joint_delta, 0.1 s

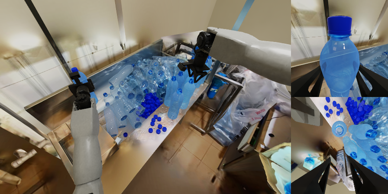R joints -90 -44 91 81 0 -26 88, 681 -213 355, 0 -1 -100, 98 21 0, 51. L joints 12 4 12 -100 6 30 -16, 704 437 313, 89 44 -14, 45 -89 3, 72. Torso joints -80. Base. Head 0 49. Camera 158 61 775, 67 -1 -74, -1 -100 0

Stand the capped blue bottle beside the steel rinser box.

R500500500500500500500501 L511501511517493482484460 B500500500
